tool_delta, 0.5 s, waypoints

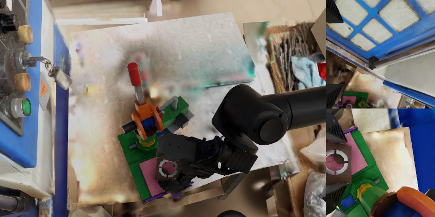R 5 976 231, -50 86 7, 13 0 99, 79. L -209 511 -73, -32 84 44, 81 0 59, 108. Camera 1039, 0 93 37, 100 0 0

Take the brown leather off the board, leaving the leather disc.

R463521466506499490459 L500500500500500500501
